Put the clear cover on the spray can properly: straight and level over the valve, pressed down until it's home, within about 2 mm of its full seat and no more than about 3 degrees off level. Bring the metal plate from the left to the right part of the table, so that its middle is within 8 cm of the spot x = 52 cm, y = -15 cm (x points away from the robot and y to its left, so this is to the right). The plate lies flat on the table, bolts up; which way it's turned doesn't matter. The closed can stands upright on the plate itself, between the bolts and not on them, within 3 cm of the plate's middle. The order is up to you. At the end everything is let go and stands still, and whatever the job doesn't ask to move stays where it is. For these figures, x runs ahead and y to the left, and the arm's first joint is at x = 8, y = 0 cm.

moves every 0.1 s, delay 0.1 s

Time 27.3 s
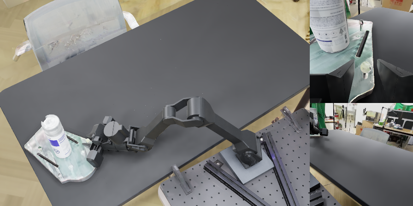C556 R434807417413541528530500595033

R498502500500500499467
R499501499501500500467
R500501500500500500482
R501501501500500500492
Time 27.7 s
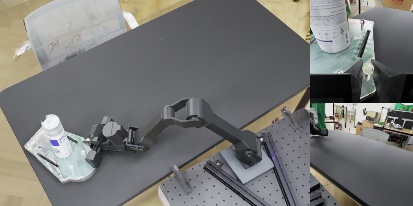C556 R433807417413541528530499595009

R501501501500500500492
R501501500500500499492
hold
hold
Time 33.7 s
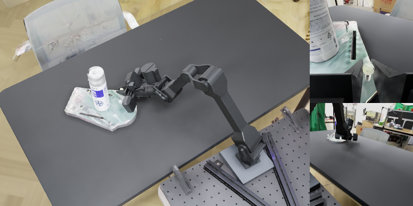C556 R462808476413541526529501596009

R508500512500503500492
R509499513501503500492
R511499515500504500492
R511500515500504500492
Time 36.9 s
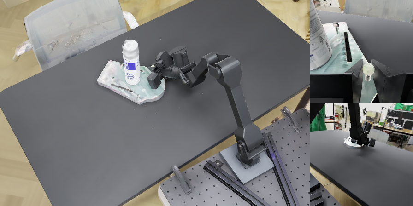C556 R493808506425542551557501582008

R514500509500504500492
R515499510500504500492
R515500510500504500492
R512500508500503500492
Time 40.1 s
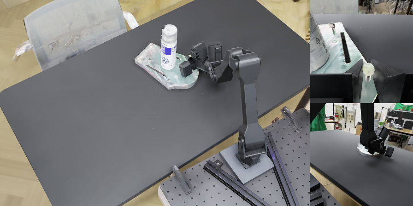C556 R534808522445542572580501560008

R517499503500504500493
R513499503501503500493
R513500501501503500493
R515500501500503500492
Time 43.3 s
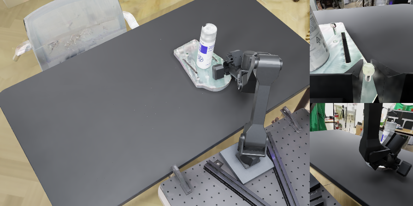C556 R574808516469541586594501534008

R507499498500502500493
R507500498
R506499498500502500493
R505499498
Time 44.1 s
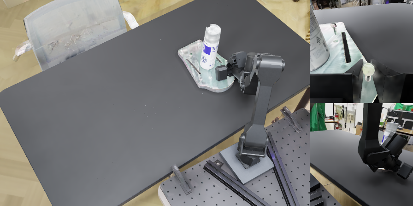C556 R578808514472541586595501531008

R505500499
R504500499501501500493
R504500498
R505499498500502500492
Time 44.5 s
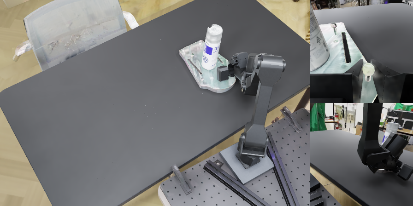C556 R579808514472541587595501530008

R505499499
R504500499
R502499500
hold
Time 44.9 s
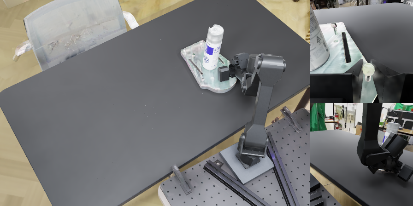C556 R580808513473541587596501529008

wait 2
R501500501500500500526
R501500501500501500526
R500499500500501500523
R498499500
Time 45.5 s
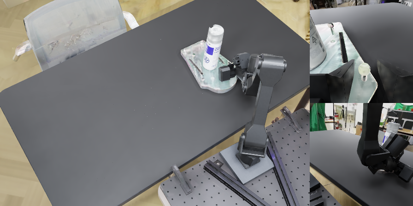C556 R581808513475541588596500527035

R500495497
R502491493
R502489492
R502488493
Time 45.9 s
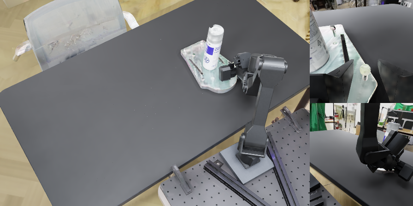C556 R582805511475541588596501527035

R501487495
R501487495
R500486496
R501485497
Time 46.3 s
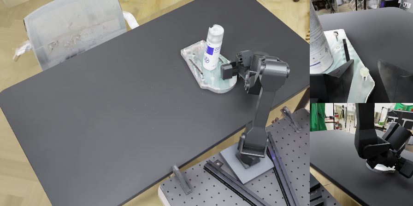C556 R582799510475541588596501527035

R500491498
R500491499
R500488499
R500491500
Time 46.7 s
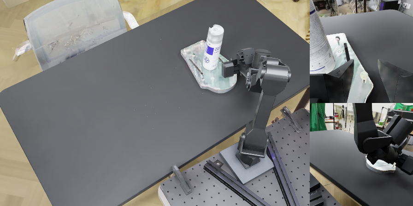C556 R582795509475541588596501527035

R499497500
hold
hold
hold
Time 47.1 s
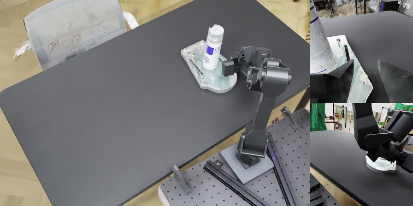C556 R583794509475541588596501527035

hold
hold
hold
hold
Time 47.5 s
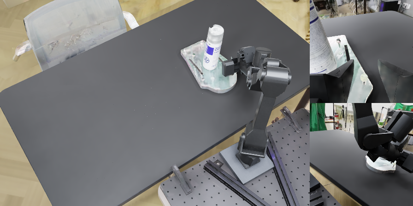C556 R582794509475541587596501527035

hold
hold
hold
hold
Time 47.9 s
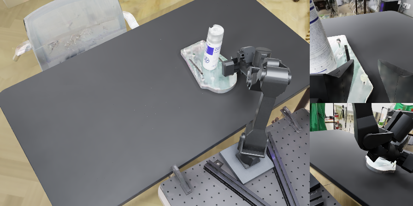C556 R582794509475541587596501527035

hold
hold
hold
hold
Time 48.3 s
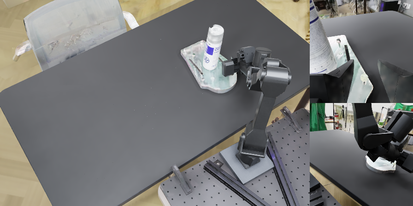C556 R582794509475541587596501527035

done
